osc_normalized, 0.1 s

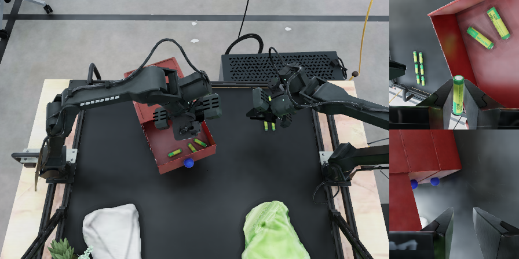R 143 -174 168, 1 76 -65, 1 -65 -76, 19. L 86 -4 245, 8 -41 -91, -2 91 -41, 9. Camera -309 -5 1037, 42 1 -91, 1 -100 -1

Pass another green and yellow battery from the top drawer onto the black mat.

[-0.010, 0.022, 0.026, 0.044, -0.001, 0.002, 0.53, 0.000, -0.036, 0.007, -0.055, -0.002, -0.007, 1.00]
